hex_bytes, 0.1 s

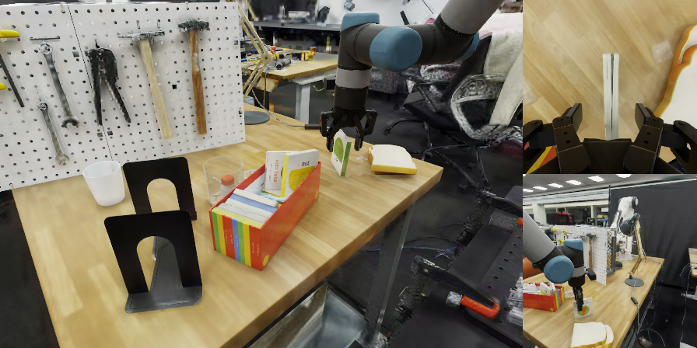R 205 329 717, 0 100 1, 100 0 7, 60. Camera 408, -1 50 87, 100 2 0

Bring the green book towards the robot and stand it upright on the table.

8157FB8008008008004A6
